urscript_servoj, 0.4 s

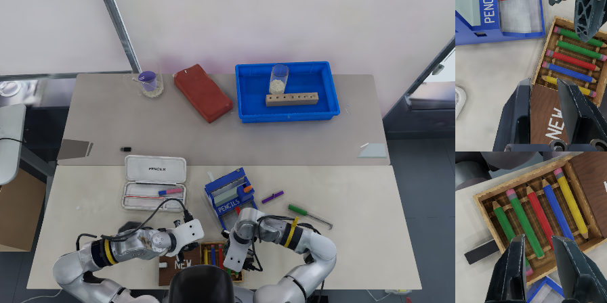R joints -54 -60 54 -27 11 -7 84, 146 -59 78, -37 32 -87, 41 90 15, 21. L joints -84 75 -57 -43 -112 60 9, 188 30 141, 18 -54 -82, -95 -31 0, 21. Camera 36 -45 1039, 42 -3 -91, -7 -100 0
servoj([-0.9468, -1.0479, 0.9454, -0.4774, 0.1854, -0.1266, 1.4618]) # right
rq_move(191) # right
servoj([-1.4678, 1.3073, -0.9936, -0.7495, -1.9531, 1.0509, 0.1619]) # left
rq_move(190) # left

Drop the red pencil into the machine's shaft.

servoj([-1.2229, -0.7130, 1.2257, -0.3182, 0.0100, -0.2464, 1.5595]) # right
rq_move(194) # right
servoj([-1.4974, 1.3094, -1.0357, -0.7386, -1.9584, 1.0322, 0.1573]) # left
rq_move(194) # left
